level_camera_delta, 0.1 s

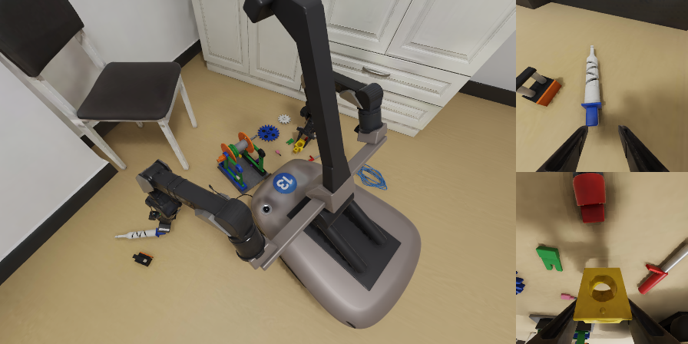R 258 999 825, -38 82 -42, 75 1 -66, 44. L -435 986 335, -46 89 -1, -5 -1 100, 40. Camera 1061, 0 85 53, 100 0 0

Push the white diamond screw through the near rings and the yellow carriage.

R500500500500500500456 L498504491500496501501
